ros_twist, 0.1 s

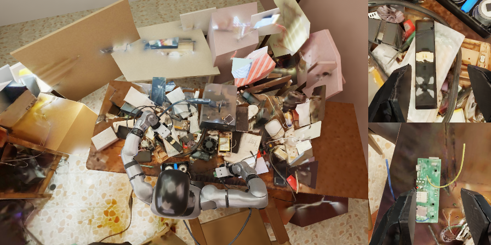R 130 -239 40, -7 37 -93, 96 26 3, 44. L 287 84 121, -39 -46 -80, -77 64 1, 58. Camera 63 -17 1096, 31 1 -95, 6 -100 1

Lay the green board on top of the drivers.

right_twist: {linear: {x: 0.001, y: -0.009, z: -0.027}, angular: {x: 0.00, y: 0.01, z: -0.05}}
right_gripper: {position: 0.046}
left_twist: {linear: {x: 0.000, y: 0.000, z: 0.000}, angular: {x: 0.00, y: 0.00, z: 0.00}}
left_gripper: {position: 0.058}
